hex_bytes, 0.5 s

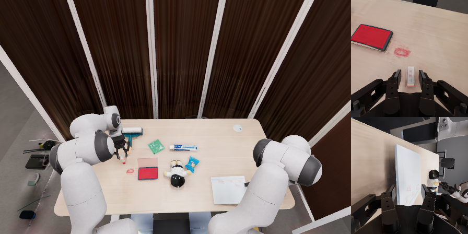R 465 1078 429, -89 45 -6, -45 -89 1, 50. L -311 1063 613, 19 81 -56, -94 -1 -33, 36. Camera 1128, 2 74 67, 100 -3 0

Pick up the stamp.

7FB8965B48047F280B6A28077FE7F47F77F57F9FFF
